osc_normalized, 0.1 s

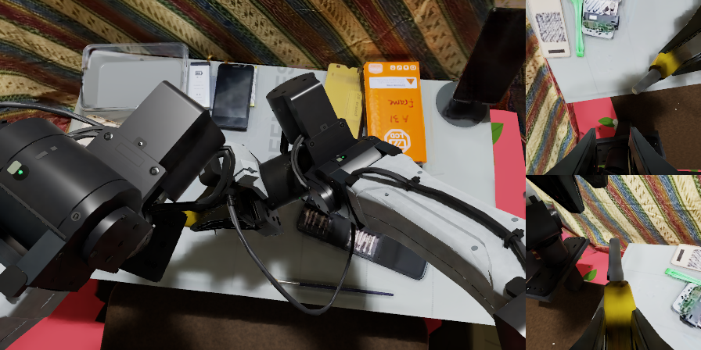R 227 90 124, -34 89 -30, 94 29 -19, 20. L 199 153 198, 12 20 -97, -33 -91 -23, 26. Camera 126 7 663, 28 1 -96, 1 -100 -1

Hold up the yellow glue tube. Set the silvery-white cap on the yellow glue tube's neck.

[0.000, -0.003, -0.002, 0.003, -0.001, 0.006, 0.73, 0.017, -0.003, -0.014, -0.107, 0.051, 0.143, 0.48]
